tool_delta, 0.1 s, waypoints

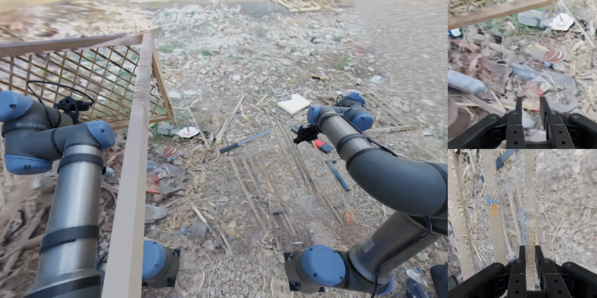R 377 676 634, -59 81 -3, 80 59 5, 14. L -497 504 487, 2 87 49, 100 -1 -2, 24. Camera 920, -1 76 65, 100 1 0

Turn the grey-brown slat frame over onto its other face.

R517501412537506506486 L500500500500500500501
